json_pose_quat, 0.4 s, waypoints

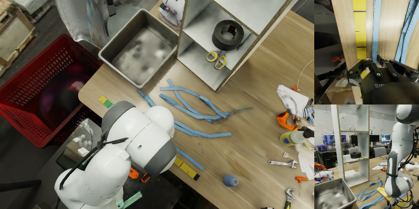R 364 -33 14, 0 -1 -100, 100 0 0, 19. Camera 224 -94 1320, 19 15 -97, 64 -77 1
{"arm": {"position": [0.364, -0.033, 0.014], "rotation": [0.002, 0.708, 0.706, -0.003], "gripper": 0.019}}

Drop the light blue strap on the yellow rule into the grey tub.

{"arm": {"position": [0.374, -0.015, 0.168], "rotation": [-0.001, 0.707, 0.707, -0.003], "gripper": 0.000}}
